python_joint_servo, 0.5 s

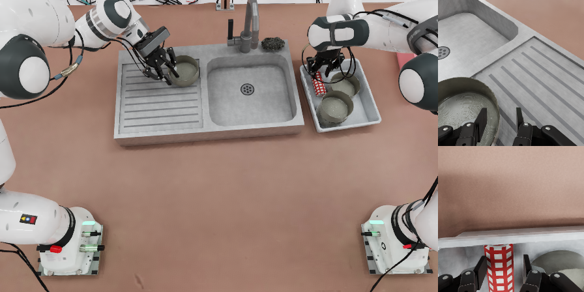R joints 25 39 -11 -100 10 128 3, 590 -365 38, -17 -5 -98, 12 -99 3, 51. L joints -10 39 -9 -96 -35 110 130, 528 210 114, -45 -52 -73, -78 63 3, 41. Camera -99 33 1037, 36 1 -93, 0 -100 -1
right.servo_j([0.434, 0.686, -0.189, -1.751, 0.170, 2.230, 0.049])
right.gripper.move(0.051)
left.servo_j([-0.170, 0.678, -0.163, -1.669, -0.606, 1.921, 2.272])
left.gripper.move(0.041)

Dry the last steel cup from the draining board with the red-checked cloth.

right.servo_j([0.414, 0.727, -0.168, -1.739, 0.201, 2.265, 0.035])
right.gripper.move(0.050)
left.servo_j([-0.161, 0.700, -0.175, -1.657, -0.629, 1.924, 2.297])
